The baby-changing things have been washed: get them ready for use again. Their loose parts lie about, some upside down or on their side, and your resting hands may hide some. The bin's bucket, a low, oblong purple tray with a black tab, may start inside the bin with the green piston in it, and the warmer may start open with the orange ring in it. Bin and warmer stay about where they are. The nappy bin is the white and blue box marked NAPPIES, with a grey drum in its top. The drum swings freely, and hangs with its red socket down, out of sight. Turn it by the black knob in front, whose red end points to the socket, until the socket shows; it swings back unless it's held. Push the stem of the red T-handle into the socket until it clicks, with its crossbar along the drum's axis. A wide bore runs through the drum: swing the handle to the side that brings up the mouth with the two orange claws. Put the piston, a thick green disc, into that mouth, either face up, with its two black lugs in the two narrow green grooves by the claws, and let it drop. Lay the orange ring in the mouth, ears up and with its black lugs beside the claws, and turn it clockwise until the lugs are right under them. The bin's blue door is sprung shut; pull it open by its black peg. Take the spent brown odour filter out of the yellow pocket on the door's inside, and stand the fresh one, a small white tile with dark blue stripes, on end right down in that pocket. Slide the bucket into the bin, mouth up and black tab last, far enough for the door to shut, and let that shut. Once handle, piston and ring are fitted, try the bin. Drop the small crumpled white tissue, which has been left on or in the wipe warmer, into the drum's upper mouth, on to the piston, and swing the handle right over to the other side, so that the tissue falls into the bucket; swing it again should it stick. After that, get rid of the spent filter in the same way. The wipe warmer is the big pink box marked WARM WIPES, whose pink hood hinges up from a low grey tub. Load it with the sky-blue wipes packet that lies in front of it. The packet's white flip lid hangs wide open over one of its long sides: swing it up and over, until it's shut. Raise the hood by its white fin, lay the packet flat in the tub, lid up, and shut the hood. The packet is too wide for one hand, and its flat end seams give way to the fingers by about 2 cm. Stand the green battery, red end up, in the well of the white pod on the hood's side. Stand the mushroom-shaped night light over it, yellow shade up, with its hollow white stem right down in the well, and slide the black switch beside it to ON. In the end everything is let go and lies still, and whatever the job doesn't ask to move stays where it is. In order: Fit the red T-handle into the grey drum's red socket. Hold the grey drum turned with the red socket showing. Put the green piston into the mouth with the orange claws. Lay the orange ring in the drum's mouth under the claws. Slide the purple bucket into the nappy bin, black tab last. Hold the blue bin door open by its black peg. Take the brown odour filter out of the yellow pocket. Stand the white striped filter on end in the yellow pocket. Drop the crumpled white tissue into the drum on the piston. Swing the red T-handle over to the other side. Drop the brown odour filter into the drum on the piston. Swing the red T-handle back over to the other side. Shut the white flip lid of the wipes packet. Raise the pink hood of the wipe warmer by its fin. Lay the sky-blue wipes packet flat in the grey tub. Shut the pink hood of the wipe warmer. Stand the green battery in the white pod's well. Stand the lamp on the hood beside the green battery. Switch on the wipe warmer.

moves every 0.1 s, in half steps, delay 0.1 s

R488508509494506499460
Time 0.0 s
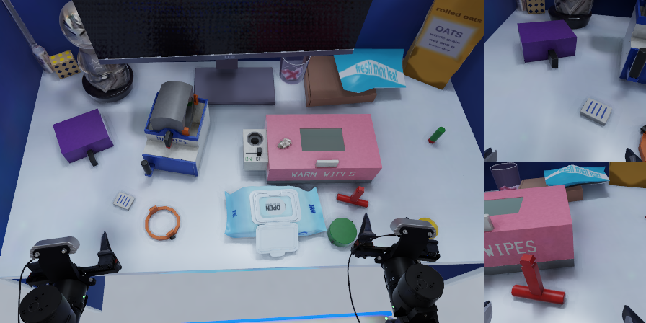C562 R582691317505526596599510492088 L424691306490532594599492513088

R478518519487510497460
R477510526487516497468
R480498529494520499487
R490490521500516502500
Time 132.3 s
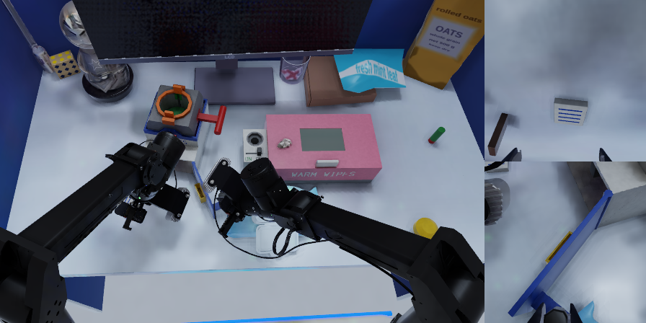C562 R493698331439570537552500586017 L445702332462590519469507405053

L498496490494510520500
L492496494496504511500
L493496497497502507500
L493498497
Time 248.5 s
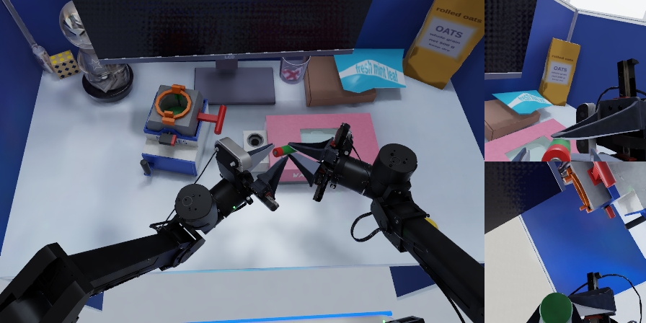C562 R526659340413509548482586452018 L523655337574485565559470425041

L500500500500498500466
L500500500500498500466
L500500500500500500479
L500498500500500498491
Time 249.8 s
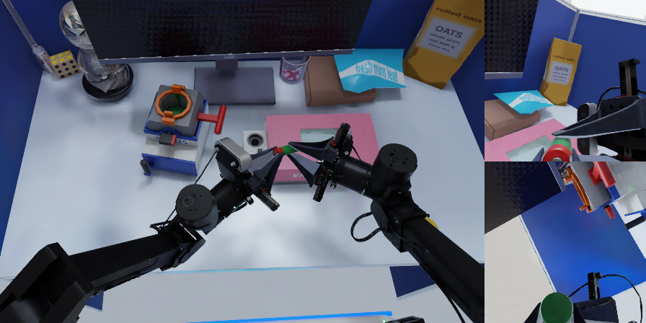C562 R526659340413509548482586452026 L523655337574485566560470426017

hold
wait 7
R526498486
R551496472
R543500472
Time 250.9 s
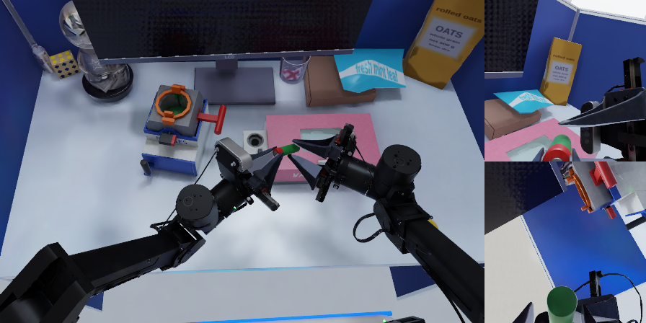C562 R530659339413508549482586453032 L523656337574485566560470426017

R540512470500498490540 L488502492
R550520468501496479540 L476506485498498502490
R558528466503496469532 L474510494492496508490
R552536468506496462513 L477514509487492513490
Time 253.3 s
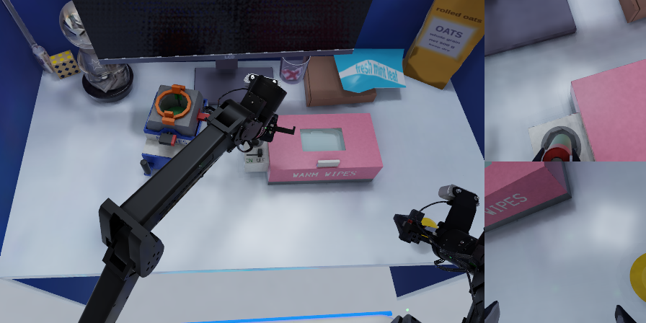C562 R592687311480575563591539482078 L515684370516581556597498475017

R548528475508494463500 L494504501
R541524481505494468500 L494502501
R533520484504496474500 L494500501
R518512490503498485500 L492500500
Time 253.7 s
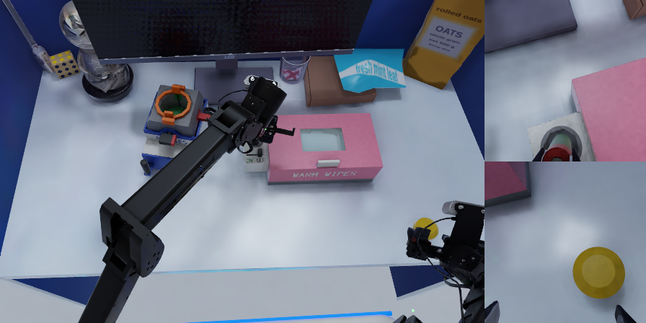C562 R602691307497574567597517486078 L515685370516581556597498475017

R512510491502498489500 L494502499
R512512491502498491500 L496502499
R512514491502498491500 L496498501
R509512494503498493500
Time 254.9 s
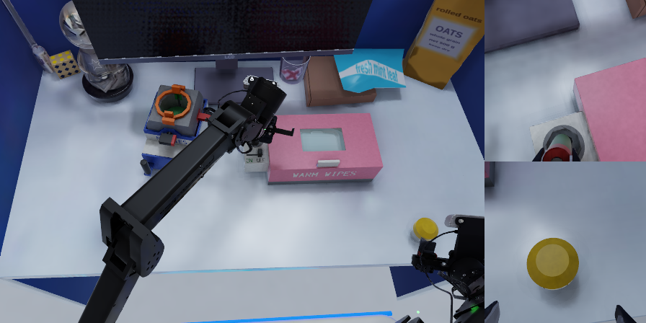C562 R609694304510571570599498487078 L514686370515581556597499476017

R492504500
R494504499
R496502499
hold
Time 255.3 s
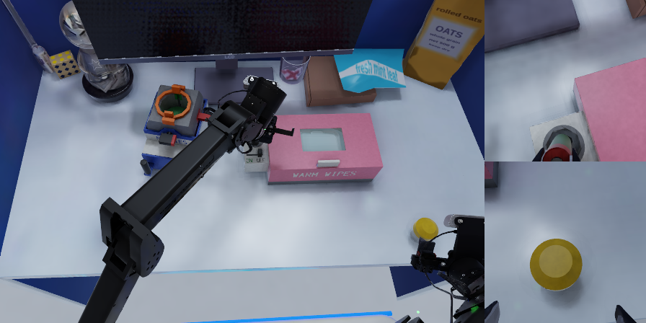C562 R609694304509571570599500488078 L514686370515581556597499476017

hold
hold
hold
L501504496500496500490
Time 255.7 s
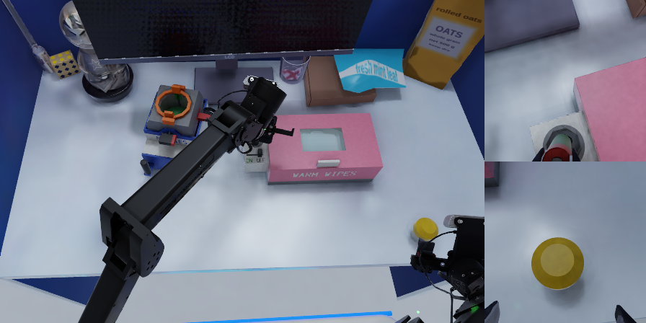C562 R608694304508571570599500488078 L514686370515581556597499476017

L504510489500494500490
L503510493
L508506498
L505506503
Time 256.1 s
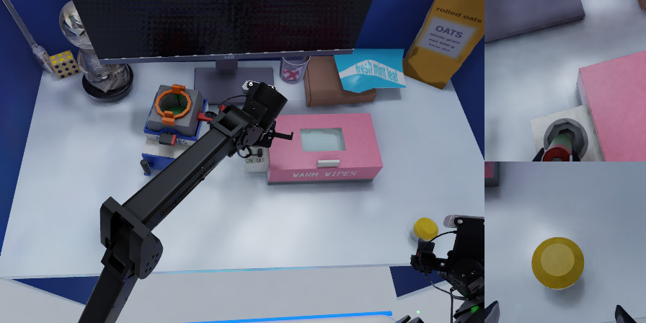C562 R608694304508571570599500488078 L513688369512582555598500478017

L503508503
L503508503
L503510503
L503514503
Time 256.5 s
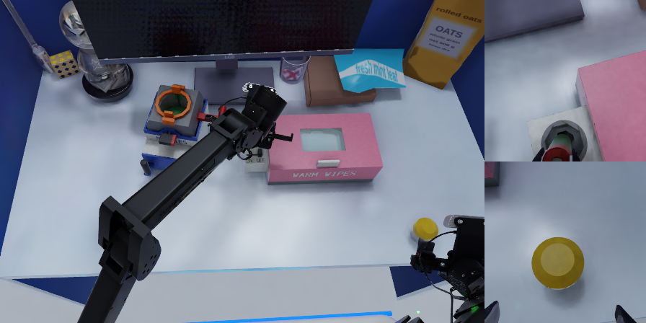C562 R608694304508571570599500488078 L514690369513581557598500478017

L502520502
L502518500
L502518498
L502518498
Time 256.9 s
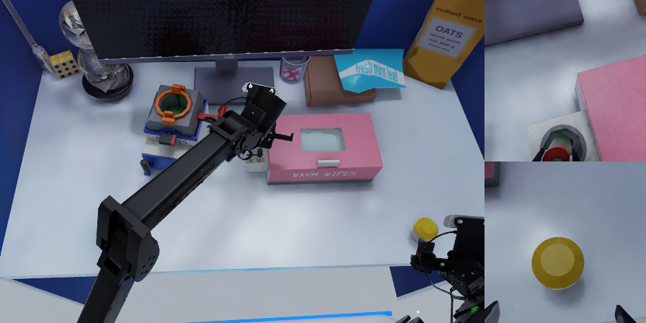C562 R608694304508571570599500488078 L514690370513580558598499478017

L501518496
L501518496
L501518496
L501518496
L501516496
L502510491
L503502487
L504504489
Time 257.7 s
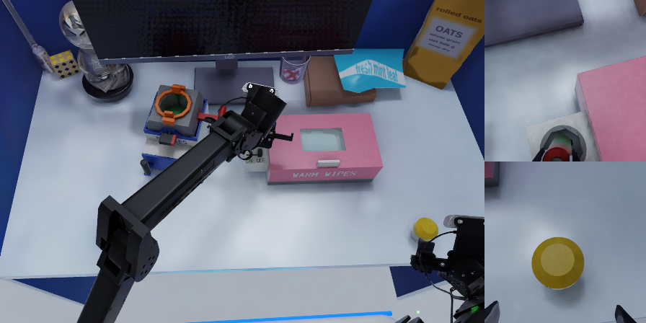C562 R608694304508571570599500488078 L514690370513580558598499479017

L504504489
L503508493
L500510498
L498512500
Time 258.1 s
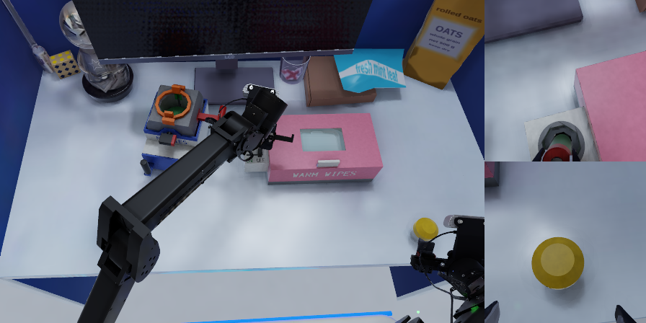C562 R608694304508571570599500488078 L514690369513581558598499479017

L500512500
L500510500
L500506500
hold
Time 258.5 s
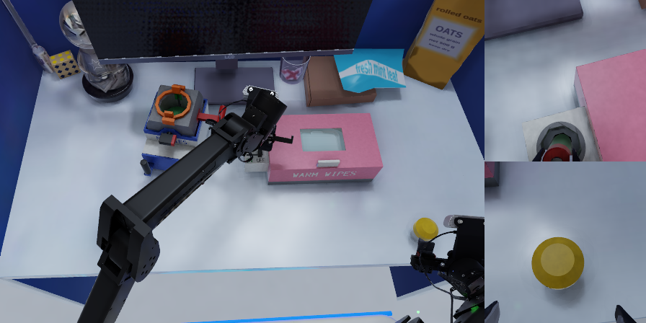C562 R608694304508571570599500488078 L514692369513581557598499479017

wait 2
L502508498
L502514498
L500516500
L500514500
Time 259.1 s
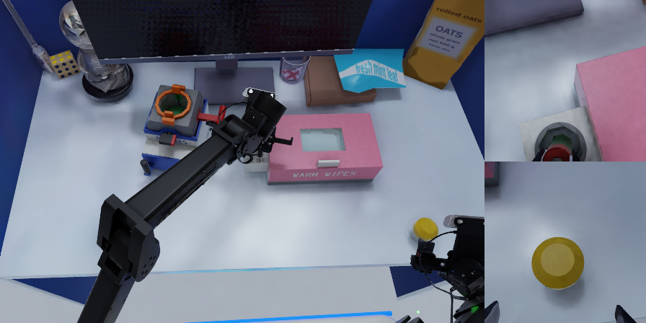C562 R608694304508571570599500488078 L514694369513581557598499479017

L500514500
L500514500
L500506500
hold
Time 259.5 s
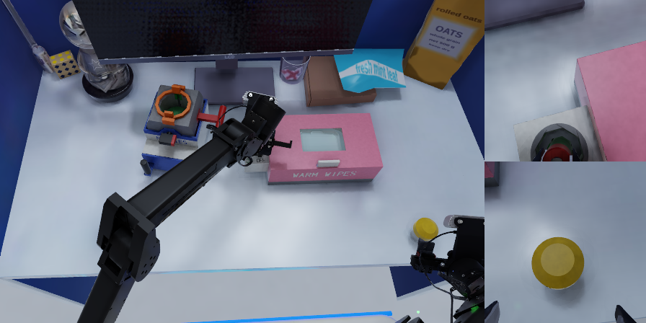C562 R608694304508571570599500488078 L514697369513581557598499479017

hold
L500496500500500500514
L500496500500500500509
L500496500500500500506
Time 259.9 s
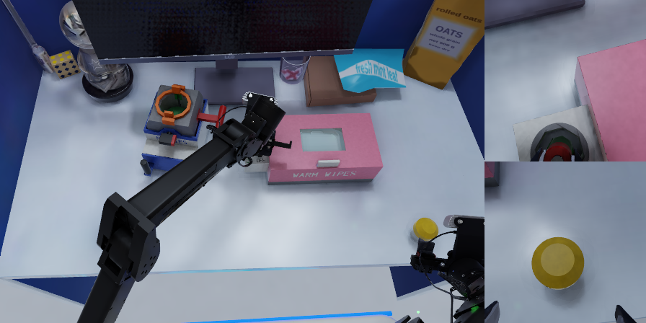C562 R608694304508571570599500488078 L514697369513582556598499479023

L501494504
L501496504
L502498502
hold
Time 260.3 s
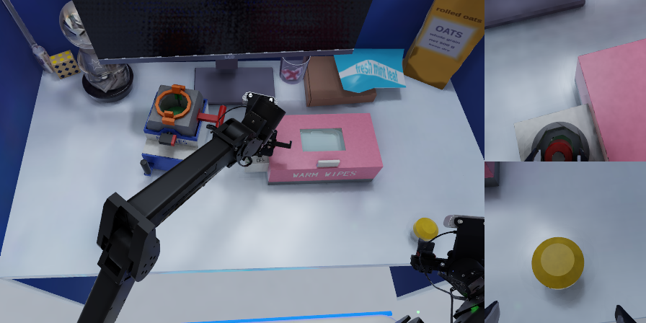C562 R608694304508571570599500488078 L514697369513582556598499479026

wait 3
R500518518
R502532534502500500500
R507532531
R510524526
R510522524
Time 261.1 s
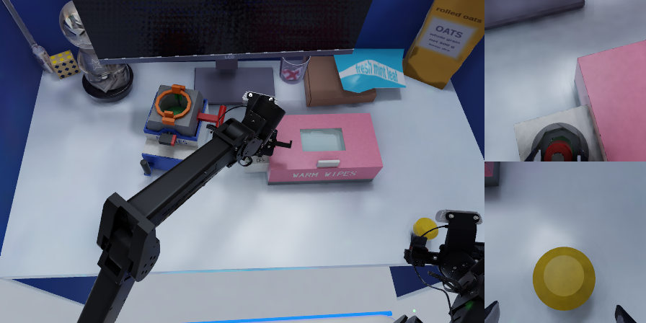C562 R608700308506571570599502490078 L514697369513582556598499479026

R509522523
R508516519
R507512515
R506510509
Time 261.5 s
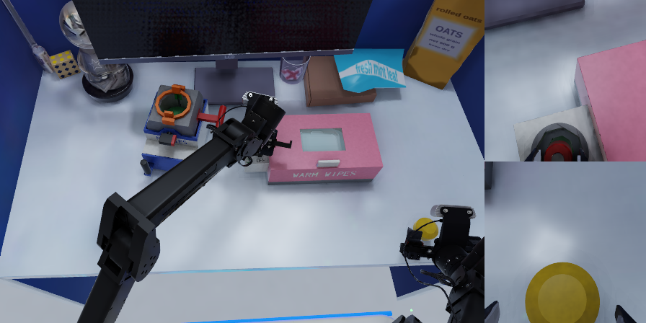C562 R608703312507571570599501489078 L514697369513582556598499479026

R506510509
R506512509
R507512511
R506512509
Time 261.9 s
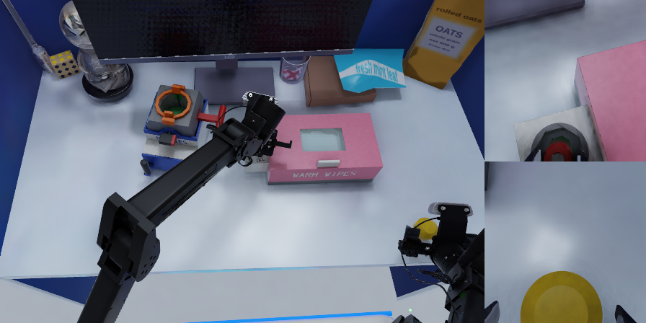C562 R608705314507571570599501489078 L514697369513582556598499479026

R505506505
R504504501
R504502501
R504502499
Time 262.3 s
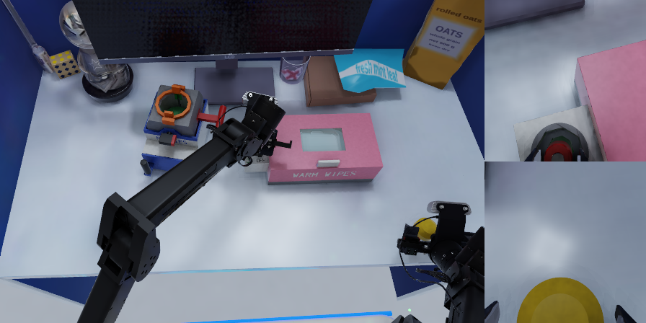C562 R608706315507571570599501489078 L514697369513582556598499479026

R504502499500502498460
R504502499500502498460
R504502499502502500472
R502502500500500500488
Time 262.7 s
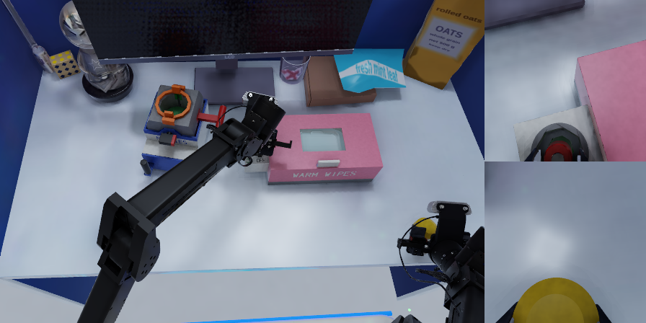C562 R609706315508571570599501488050 L514697369513582556598499479026

R500502500500500500488
R500502498500500500488
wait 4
R496472501 L496468491
R492442502 L493436479
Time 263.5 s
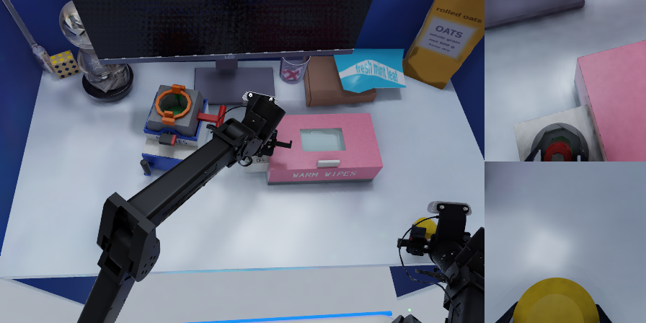C562 R609706315508571570599501488050 L514696369513582556598499479026

R477428509 L471438461502502500534
R462436515 L454452449506504499534
R461456511 L456474459506504499521
R458460516500500502490 L456482461506506499500
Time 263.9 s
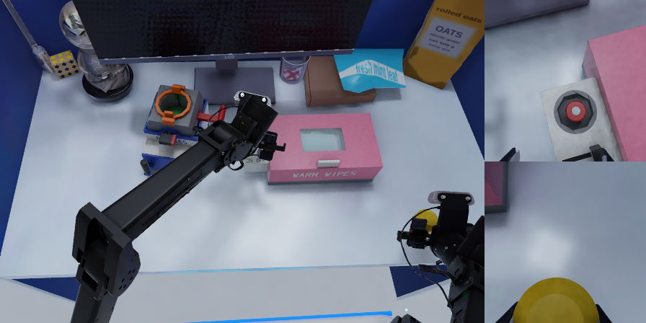C562 R604695317507571570599500489050 L508688362514581557597500477057

R449458520 L451486456506506499500
R440454524 L446484451505506497500
R440454524 L448482452507508496500
R442456525 L448484450507508496500
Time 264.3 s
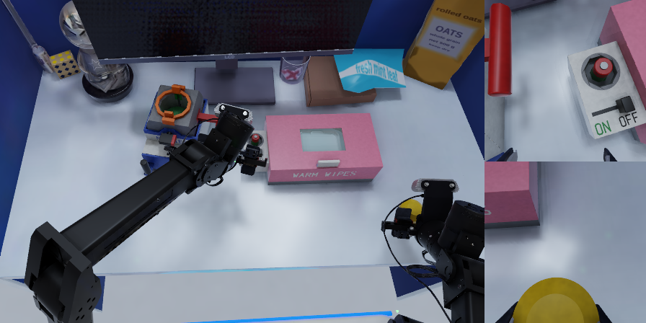C562 R593688320506571570600500492050 L498686353516580558597500474059

R443456527502504502490 L448486450508508498500
R443460527 L448486450508508498500
R441464530504502501490 L446488451505508497500
R442466532 L447488448505508497500
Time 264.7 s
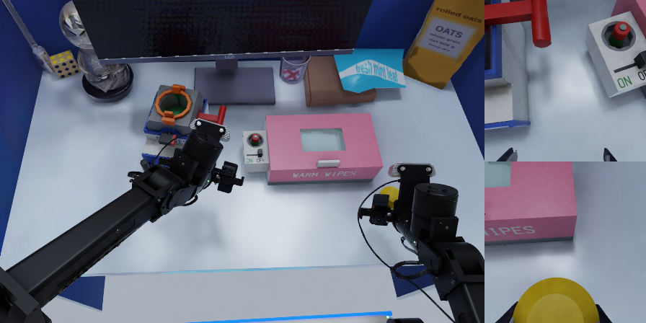C562 R581682325505572569600500493050 L487684343519577561596500470059

R466474522 L468492468504506499500
R464474522504504501490 L470494468504506499500
R453474529 L457496456504506499500
R437470537504500501490 L445492447506506499500
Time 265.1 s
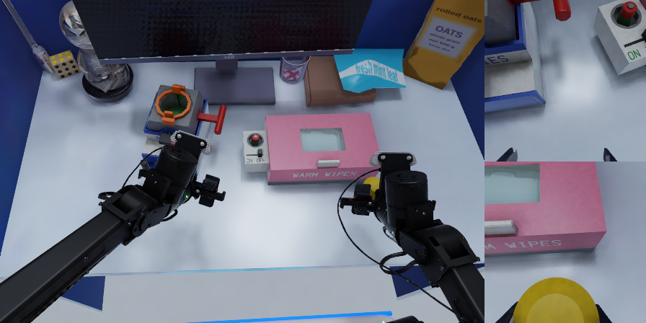C562 R571679329504572569600500494050 L479682335522575562595500468059

R464476524 L468494468504506499500
R464480524 L468496468502506500500
R452480531504502501490 L457498456502508500500
R435480539 L445494445504508499500
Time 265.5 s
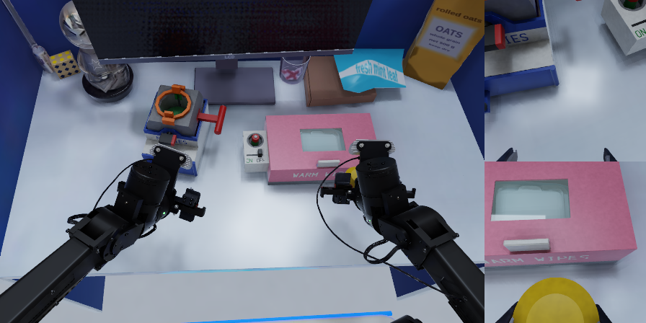C562 R562677333504573569600500495050 L471680328524573564594500465059

R461480527507502503490 L467500464502506500500
R463482529507500503490 L469502462500506500500
R453482537506500501490 L459502454500508500500
R434484546506498501490 L446496444502508500500
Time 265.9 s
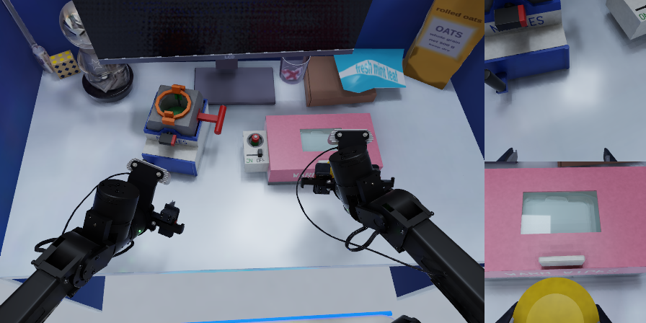C562 R553677338502573568600500497050 L463679321526571566593500463059

R460484532509500502490 L469502462500508500500
R462486533509502502490 L492508481498506500500
R452488542506500501490 L503510493
R435492547507498503490 L503506495
